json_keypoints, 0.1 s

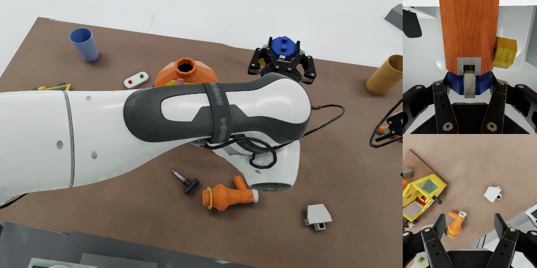R 399 -329 300, 7 24 -97, -74 -64 -22, 75. L 623 -100 332, 100 -2 0, 2 100 0, 59. Camera 140 4 763, 45 8 -89, 19 -98 1
{"right": {"points": [389.8, -358.1, 416.4, 433.8, -298.6, 310.7, 363.5, -358.9, 290.1]}, "left": {"points": [503.5, -98.0, 332.3, 624.2, -61.0, 332.3, 622.7, -139.8, 332.0]}}

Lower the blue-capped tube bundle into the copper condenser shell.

{"right": {"points": [389.7, -358.1, 416.3, 433.9, -298.5, 310.7, 363.3, -359.0, 290.0]}, "left": {"points": [504.7, -98.9, 322.1, 625.1, -82.1, 325.2, 624.3, -120.7, 324.8]}}
